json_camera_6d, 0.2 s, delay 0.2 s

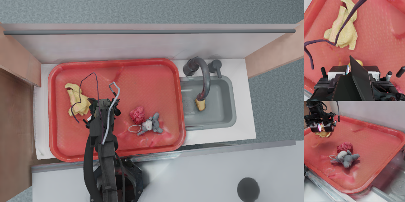R -145 38 619, -27 5 96, 73 -63 24, 18. Camera 760, 16 -14 -98
{"arm": {"position": [-0.145, 0.038, 0.619], "rotation": [-0.622, -0.771, -0.133, 0.734, -0.634, 0.242], "gripper": 0.018}}

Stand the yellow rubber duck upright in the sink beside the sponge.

{"arm": {"position": [-0.044, 0.041, 0.606], "rotation": [-0.086, -0.996, -0.034, 0.980, -0.091, 0.177], "gripper": 0.013}}
